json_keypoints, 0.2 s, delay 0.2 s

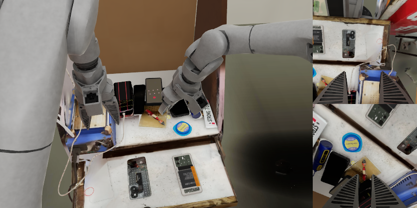R 613 -2 162, 32 28 -91, -66 75 0, 29. L 489 201 252, 5 1 -100, -14 99 0, 81. Camera -64 49 906, 69 -2 -73, -5 -100 -2
{"right": {"points": [574.8, -35.8, 270.7, 629.3, -20.8, 162.0, 596.8, 16.2, 162.0]}, "left": {"points": [483.2, 199.4, 371.9, 481.9, 250.6, 252.2, 495.9, 150.5, 251.8]}}

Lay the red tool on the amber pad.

{"right": {"points": [573.2, -40.3, 273.8, 628.1, -26.6, 165.0, 594.9, 11.3, 164.7]}, "left": {"points": [483.2, 199.3, 371.8, 481.8, 250.8, 252.1, 496.0, 150.3, 251.8]}}
